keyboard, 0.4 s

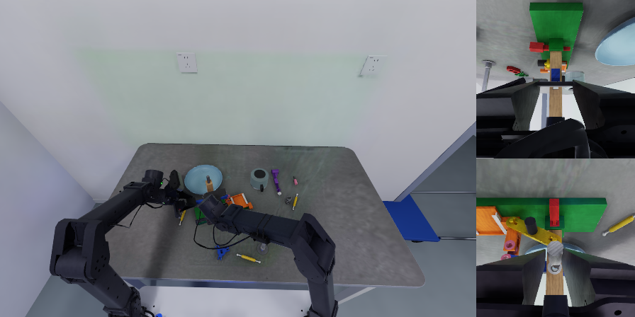R -93 734 413, -23 76 61, -94 -1 -35, 17. L -196 710 448, 71 66 26, -35 0 94, 39. Camera 849, 0 71 70, 100 0 0

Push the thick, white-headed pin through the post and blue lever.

R> a2 w2 x17 L> x39
